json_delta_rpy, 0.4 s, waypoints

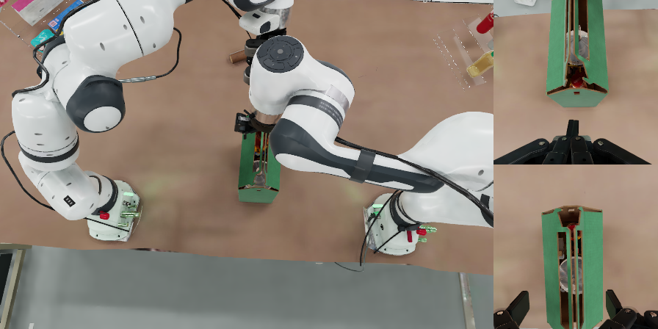R 133 -14 386, 0 1 -100, -3 -100 -1, 90. L 316 -22 352, -42 0 -91, 2 100 -1, 0. Camera -145 23 1114, 26 0 -96, 5 -100 1

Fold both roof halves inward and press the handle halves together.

{"right": {"position": {"x": -0.3, "y": -1.5, "z": -64.6}, "rotation": {"roll": -0.1, "pitch": 0.0, "yaw": 0.2}, "grip": 1.00}}
